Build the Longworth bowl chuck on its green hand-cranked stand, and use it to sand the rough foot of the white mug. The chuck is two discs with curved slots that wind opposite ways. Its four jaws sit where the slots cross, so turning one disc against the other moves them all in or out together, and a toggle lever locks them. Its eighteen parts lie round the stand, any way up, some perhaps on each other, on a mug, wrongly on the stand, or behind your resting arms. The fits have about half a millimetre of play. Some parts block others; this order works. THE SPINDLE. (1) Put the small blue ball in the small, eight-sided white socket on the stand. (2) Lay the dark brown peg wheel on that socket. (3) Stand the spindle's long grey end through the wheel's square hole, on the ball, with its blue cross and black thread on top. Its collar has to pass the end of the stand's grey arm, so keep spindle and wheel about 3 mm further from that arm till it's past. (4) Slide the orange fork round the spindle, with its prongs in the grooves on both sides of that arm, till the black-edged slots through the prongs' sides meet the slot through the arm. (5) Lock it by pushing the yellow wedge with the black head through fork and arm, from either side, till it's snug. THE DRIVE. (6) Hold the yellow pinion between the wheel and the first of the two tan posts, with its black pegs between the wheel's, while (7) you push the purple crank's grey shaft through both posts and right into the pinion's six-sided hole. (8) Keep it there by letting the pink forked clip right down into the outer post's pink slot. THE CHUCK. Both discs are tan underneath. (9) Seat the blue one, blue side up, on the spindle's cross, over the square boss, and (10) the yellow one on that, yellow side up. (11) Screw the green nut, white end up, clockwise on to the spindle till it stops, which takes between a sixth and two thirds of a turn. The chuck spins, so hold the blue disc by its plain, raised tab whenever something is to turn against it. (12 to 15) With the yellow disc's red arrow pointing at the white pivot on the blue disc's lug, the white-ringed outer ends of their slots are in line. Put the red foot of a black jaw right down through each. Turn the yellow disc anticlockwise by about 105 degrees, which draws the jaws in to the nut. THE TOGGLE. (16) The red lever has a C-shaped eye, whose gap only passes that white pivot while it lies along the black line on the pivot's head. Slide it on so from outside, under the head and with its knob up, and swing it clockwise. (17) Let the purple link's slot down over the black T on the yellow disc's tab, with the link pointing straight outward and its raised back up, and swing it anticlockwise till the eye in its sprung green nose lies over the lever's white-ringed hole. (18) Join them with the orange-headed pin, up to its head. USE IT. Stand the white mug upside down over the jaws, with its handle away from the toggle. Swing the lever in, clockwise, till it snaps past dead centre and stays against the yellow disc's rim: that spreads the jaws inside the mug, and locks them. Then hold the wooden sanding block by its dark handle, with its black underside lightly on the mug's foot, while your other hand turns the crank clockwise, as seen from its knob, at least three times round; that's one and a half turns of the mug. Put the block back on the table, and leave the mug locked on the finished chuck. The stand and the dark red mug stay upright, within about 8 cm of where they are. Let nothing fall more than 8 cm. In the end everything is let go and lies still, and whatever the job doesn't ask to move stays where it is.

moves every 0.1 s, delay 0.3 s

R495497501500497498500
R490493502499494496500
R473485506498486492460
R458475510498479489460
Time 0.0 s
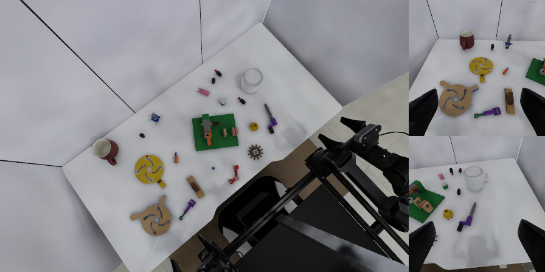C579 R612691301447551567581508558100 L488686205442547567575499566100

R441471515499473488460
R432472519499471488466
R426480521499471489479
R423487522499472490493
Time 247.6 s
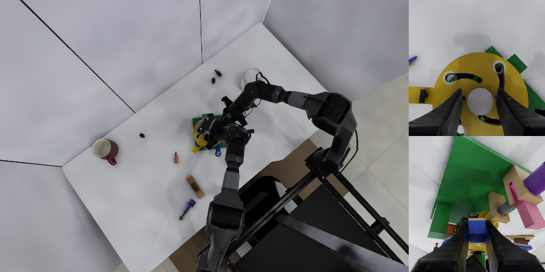C579 R524736317458586471557500418018 L505729306458587526554500584030

L500500499499500500490
L500499500500500500490
hold
hold
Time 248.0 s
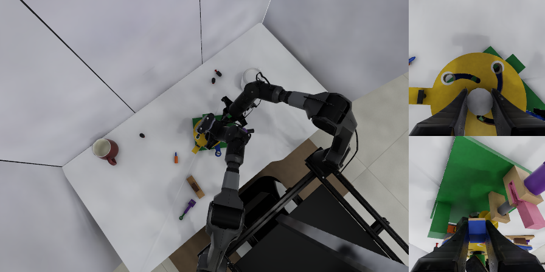C579 R524736317458586471557501418018 L505730306459587527554500584027

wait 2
L500500500500504500490
L500500501500508500490
L500500501500517500490
L501501501500525500490
L502501501500531500490
L502502501500534500490
L503502501500534500490
L503502501500534500490
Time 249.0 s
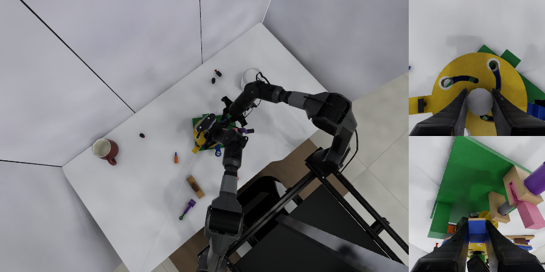C579 R524736317458586471557501418018 L505729306466587536573500569027

L503502500500533500490
L503502500501532500490
L502502500501530500490
L502502500501528500490
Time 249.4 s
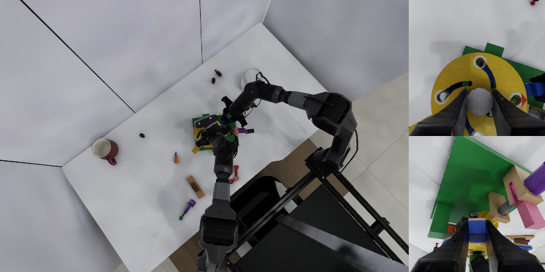C579 R524736317458586471557501418018 L506730306482587545593501537027

L502502500500527500490
L502502499500526501490
L502502499500527501490
L502503499500527500490
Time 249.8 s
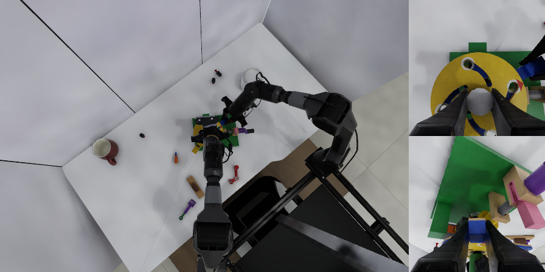C579 R524736317458586471557501418018 L507730306498587549600500504027

L502503499500530500490
L503503499499531500490
L503502499499533500490
L503502499499534499490
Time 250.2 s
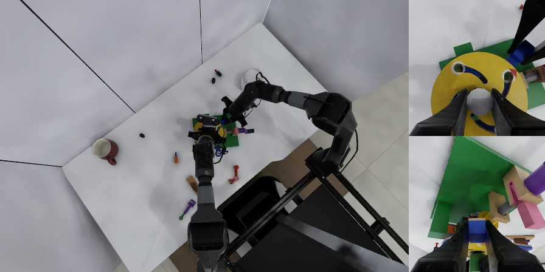C579 R524736317458586471557501418018 L507730306512587548596501474027

L503502498499535499490
L503502498500535499490
L503502498500534499490
L503502498500532499490
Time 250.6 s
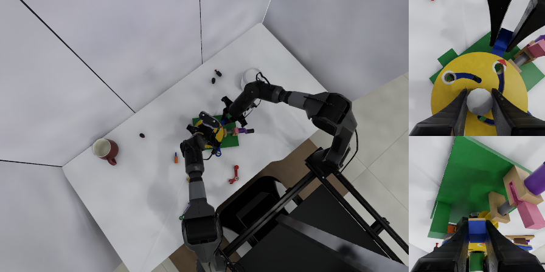C579 R524736317458586471557501418018 L507730306529587539580501439027

L502502498499525499490
L501502498499518499490
L501502499499510499490
L500502500500505499490
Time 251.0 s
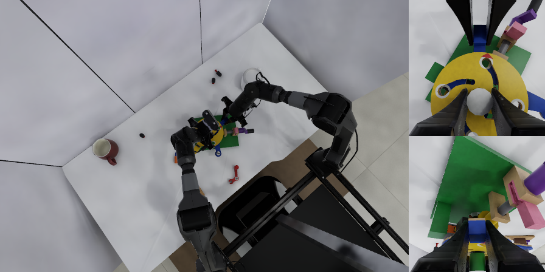C579 R524736317458586471557501418018 L508730305541587527553501415027

hold
hold
hold
hold
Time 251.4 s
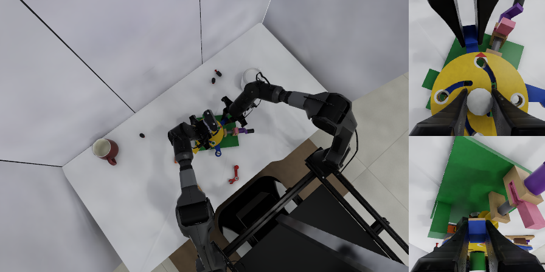C579 R524736317458586471557501418018 L508730305543587523546501411027

hold
hold
hold
L501501500500499499515
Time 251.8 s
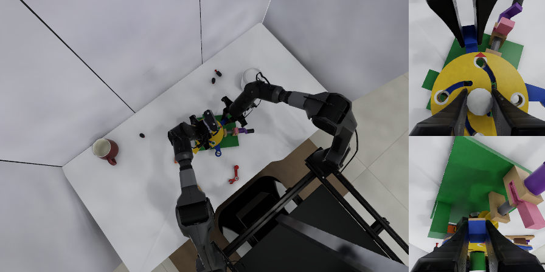C579 R524736317458586471557501418018 L508730305544587523545501411027

L501501500500499500515
L500501500500500500510
hold
hold
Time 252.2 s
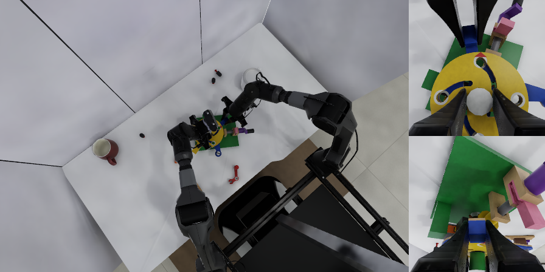C579 R524736317458586471557501418018 L508731305544587522545500411040

L500498500
L500498500
hold
L500498500
L500498500
L500498500
L500498500
L500498500
L500498500
L500498501
L500498501
hold
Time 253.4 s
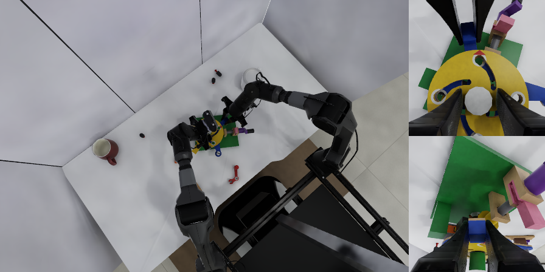C579 R524736317458586471557501418018 L507731305544587522545499411040

hold
L500499501500495500500
L500499502500491500500
L500499502500480500500
L501500503500471499500
L502500503500464499500
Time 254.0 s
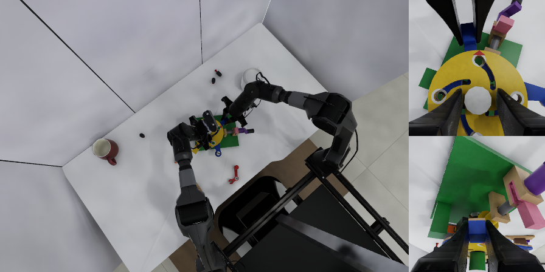C579 R524736317458586471557501418018 L507731305544587523548500412040

L501500504501461499500
L500500504501460499500
L499501503501461500500
L499501502501464500500
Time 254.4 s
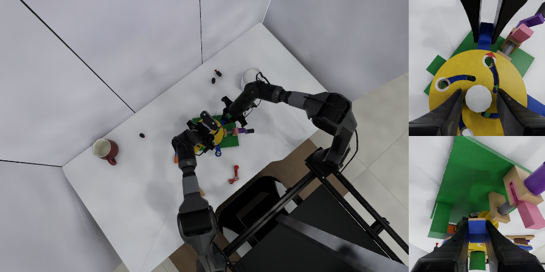C579 R524736317458586471557501418018 L507730305533587537576499435040

L499500502501467500500
L499499502501471500500
L499499502501473500500
L499500502501474500500
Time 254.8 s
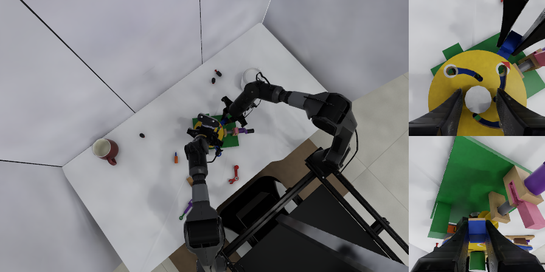C579 R524736317458586471557501418018 L507731305515587547596499471040

L500500502501475500500
L500500502501475500500
L500500501501475500500
L499500501500474500500
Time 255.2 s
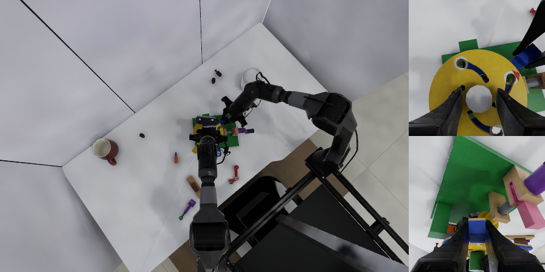C579 R524736317458586471557501418018 L507731306500588548600499502040

L499501501500472500500
L499502501500477501500
L499504501500482501500
L499504501499491502500
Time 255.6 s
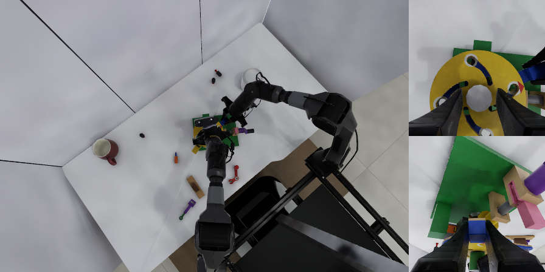C579 R524736317458586471557501418018 L506729306486587547595498531040

L499504501499496502500
L500504501
L500504501
L501504501
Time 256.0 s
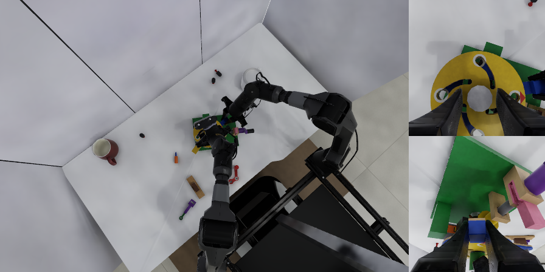C579 R524736317458586471557501418018 L506729306479587545589498546040

L501504501
L501503501
L500502501
hold
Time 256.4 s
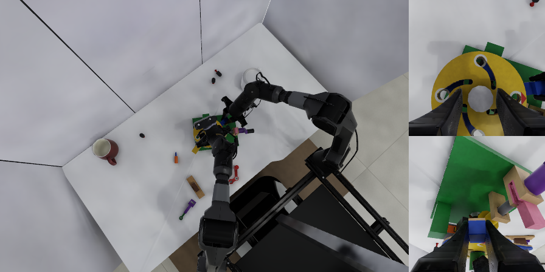C579 R524736317458586471557501418018 L506730306478587544589499546040

hold
hold
L500500500500500500476
L500500500500500500476
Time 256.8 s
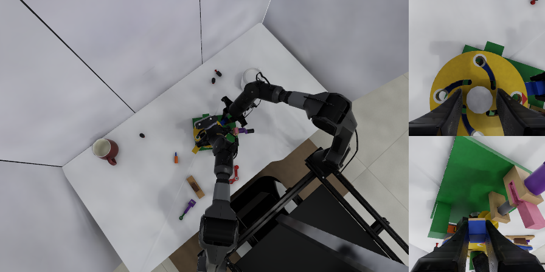C579 R524736317458586471557501418018 L506730306478587544589500545040

L500500500500500500487
L500500500500500500490
L500500500500500500490
L500500500500500500490
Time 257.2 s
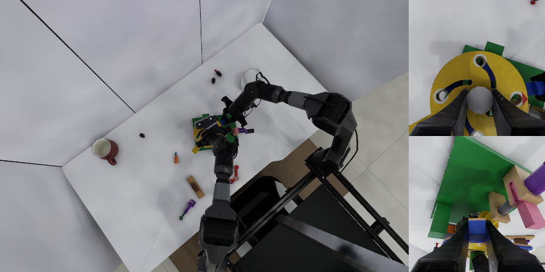C579 R524736317458586471557501418018 L506730306477587544589500545027

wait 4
L500500500500503500490
L500500500500506500490
L500501501500514500490
L500501501500520499490
L502501501501524499490
L502501501502524499490
L501501501502522500490
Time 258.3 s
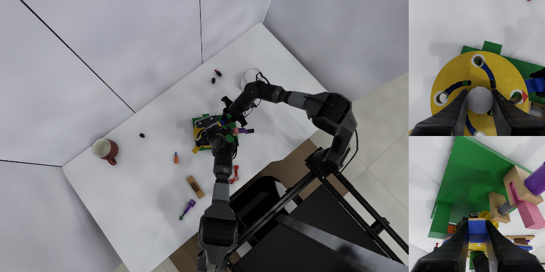C579 R524736317458586471557501418018 L506730306482587545594502535027

L501501501502519500490
L500501500501517500490
L500501500501516500490
L500501500501516499490
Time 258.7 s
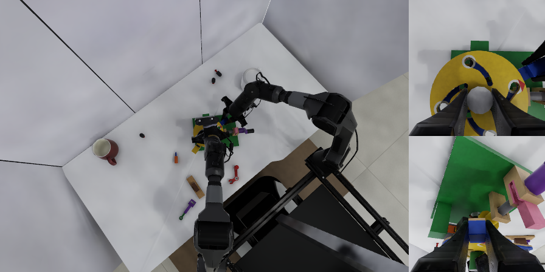C579 R524736317458586471557501418018 L506730306494588548599501510027

L501502500501515499490
L500502500501515500490
L501502500501515500490
L501502500501515500490
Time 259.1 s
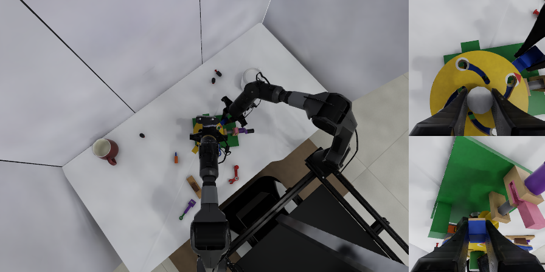C579 R524736317458586471557501418018 L507730306504587548600500492027

L501501500500516500490
L501501500500515499490
L501501499500515499490
L501501500500515499490
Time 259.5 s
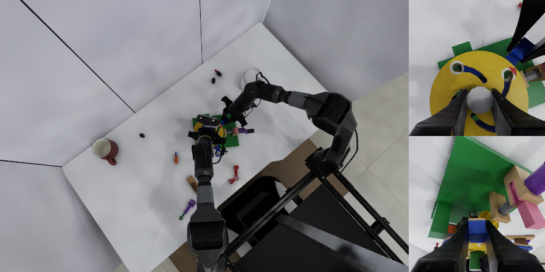C579 R524736317458586471557501418018 L507730306511587548597501475027

L501501500500515499490
L501501499500515499490
L501501499500515499490
L501501499500515499490
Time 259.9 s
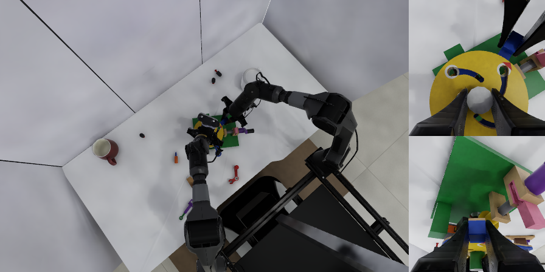C579 R524736317458586471557501418018 L507731306520587545591501459027

L501501499500515499490
L501501499500515499490
L502501499500515499490
L501501499500515499490
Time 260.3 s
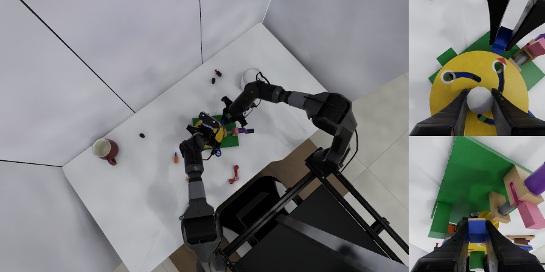C579 R524736317458586471557501418018 L507731306527587541583501444027

L501501499500516499490
L502501499500516499490
L501501499500515499490
L501501499500515499490
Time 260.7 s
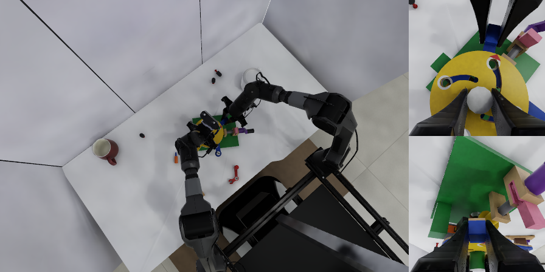C579 R524736317458586471557501418018 L507731305534587535572501430027

L501501499500515499490
L501500499500515499490
L500501499501515500490
L500501499501513500490
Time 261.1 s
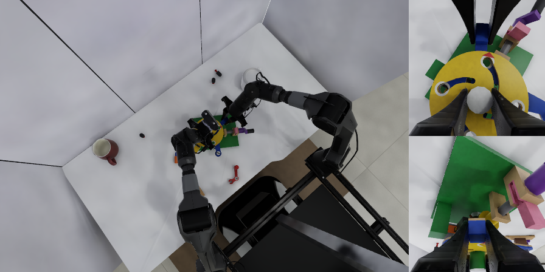C579 R524736317458586471557501418018 L507731305539587529559500420027

L500501499501510500490
L500501499501506500490
L500501499501504500490
L500500500
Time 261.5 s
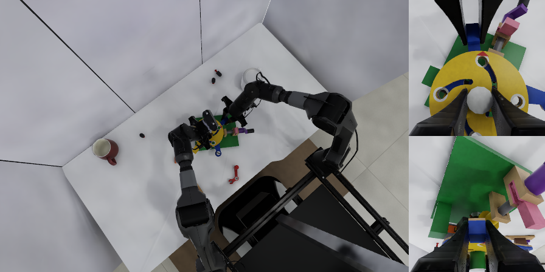C579 R524736317458586471557501418018 L507731305543587524548500412027

hold
hold
hold
hold
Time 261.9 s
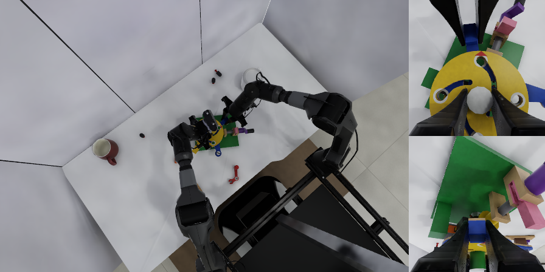C579 R524736317458586471557501418018 L507731305544587523547500412027

R499500501500498500490
R499500503500496500490
R497500506500493500490
R495500507500490500490
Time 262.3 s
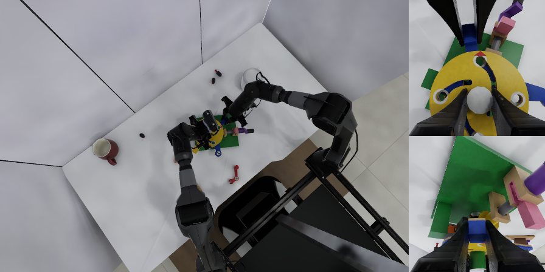C579 R524736317458586471557501418018 L507731305544587523545501411027

R496500506500492500490
R496500506500492500490
R495500507501491500490
R496500506501492500490
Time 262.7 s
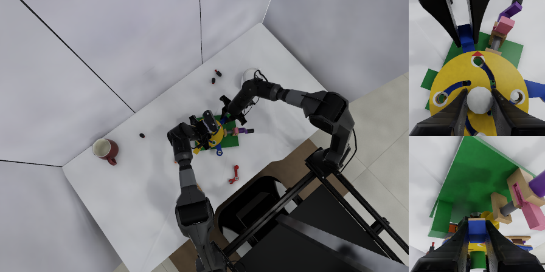C579 R523736318461586468564500423018 L508731305544587523545500411027

R496500506500493500490
R496500506500493500490
R497500505500495500490
R499500503
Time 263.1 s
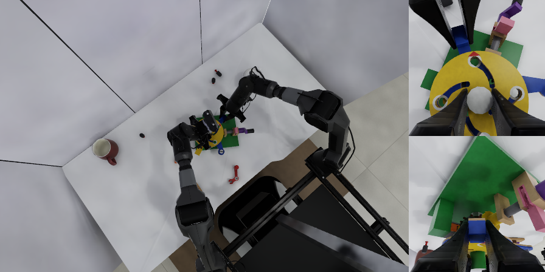C579 R522736320463586465570500428018 L508731305544587523545500411027

R499500503
R500500502
R500500502
R499500502
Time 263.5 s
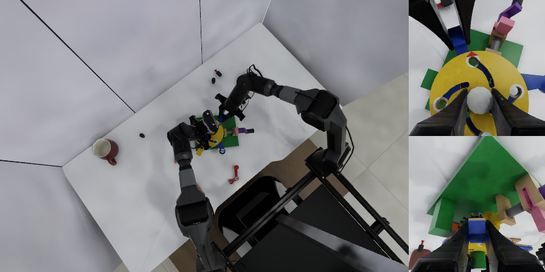C579 R522736320465586464572500431018 L508731305544587523545500411027

hold
hold
hold
hold
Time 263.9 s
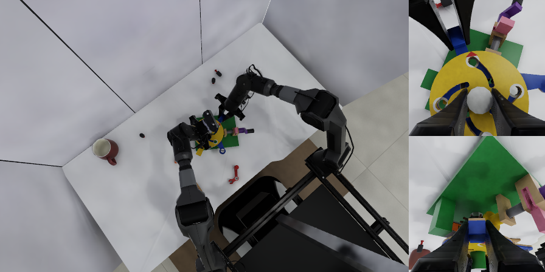C579 R522736320465586463573500432018 L508731305544587523545500411027

L500500500500500500515
L500500500500500500515
L500500500500500500511
hold
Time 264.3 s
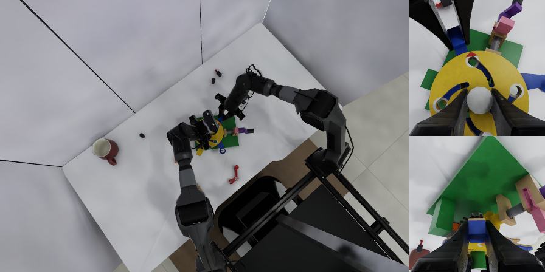C579 R521736320465586463573500432018 L508731305544587523545500411030

hold
hold
hold
hold
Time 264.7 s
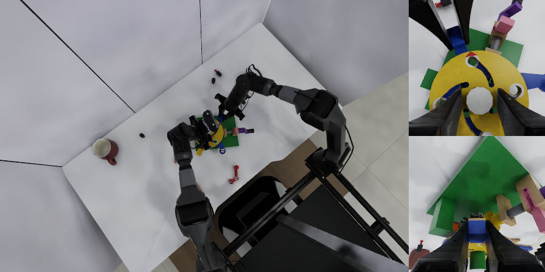C579 R521736320465586463573500432018 L507731305544587523545500411041

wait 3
R503500496500506501490 L501500500500494500500
R505500492500512500490 L501500501500489500500
R508501489499517500490 L501500501500477499500
R509501489499519500490 L501497502500468499500
R507501492500513500490 L501495503501461499500
R504500496500507500490 L500495503501458499500
R502500498500503499490 L499495502502459499500
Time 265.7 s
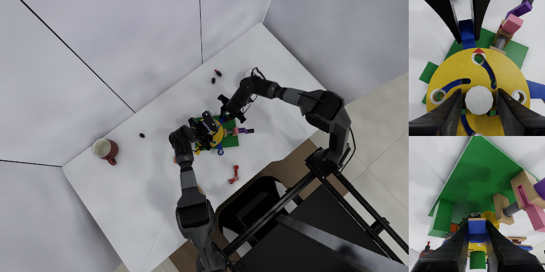C579 R523736318460586468562500422018 L507732305539587529561499421041

R501500499 L498495502502461499500
L499495502502470499500
R501500499 L499494502502479499500
L499495501502489500500
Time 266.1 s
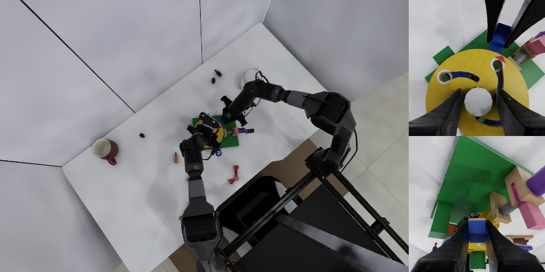C579 R524736317459586470558500419018 L507732306522588543590499456041

L499495500502495501500
L500496499
L501495499
L501495500
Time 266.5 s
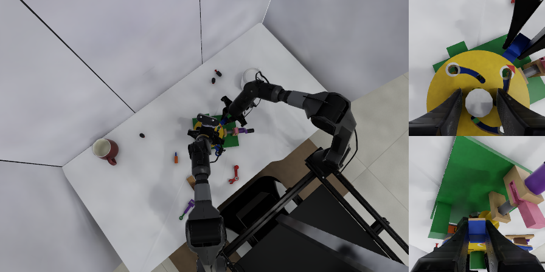C579 R524736317459586471557500418018 L507732306514587546596499473041

L501495500
L501496500
L501498500
hold
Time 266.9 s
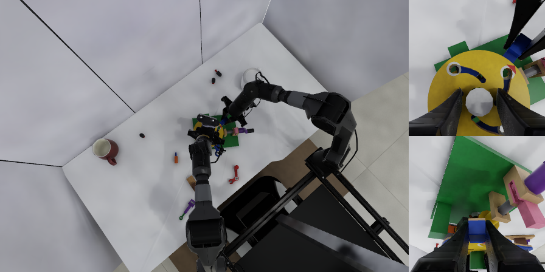C579 R524736317459586471557500418018 L507731306513587547596500473041

hold
hold
hold
L500500500500500500475
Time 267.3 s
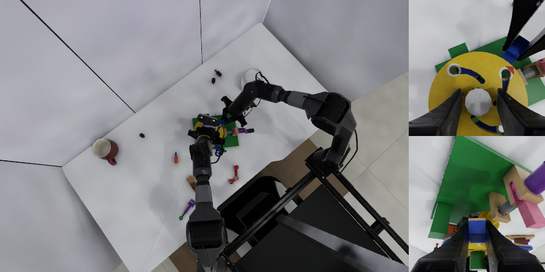C579 R524736317459586471557500418018 L507731306513587548596501473041

L500500500500500500475
L500500500500500500487
L501500499500500499491
L501500499500500499491
L501500500500500500491
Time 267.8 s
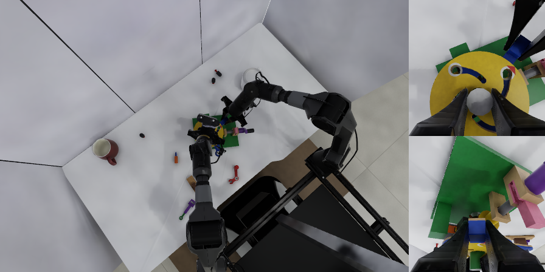C579 R524736317459586471557500418018 L507731306512587548596501473027

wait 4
L500501500499502500490
L500501500499503500490
L500501499499507500490
L500501500499510500490
L500501500499513500490
L500501499499514500490
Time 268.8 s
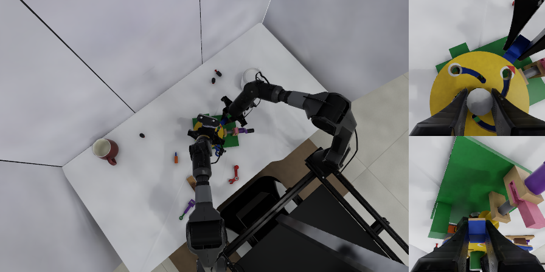C579 R524736317459586471558500418018 L507731306513587548596501472027

L500501499499514500490
L501501499499515500490
L500500500500500500490
L500500500500500500490
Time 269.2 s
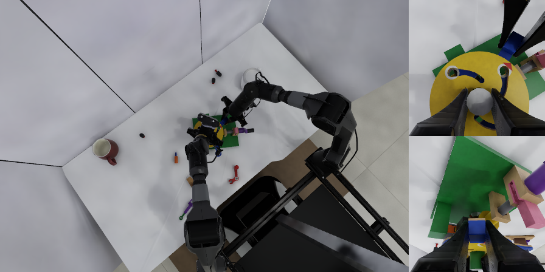C579 R524736317459586471557500418018 L507731306520587546592500461027

hold
hold
hold
L500501499499503500490
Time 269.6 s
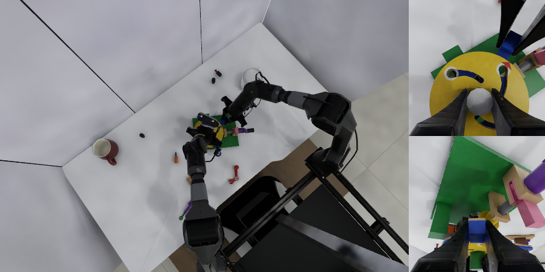C579 R524736317459586471557500418018 L507731306521587545591499459027

L500501499499506500490
L501501499500509500490
L500500500500513501490
L501500500500514501490
L500500500500500500490
L500500500500500500490
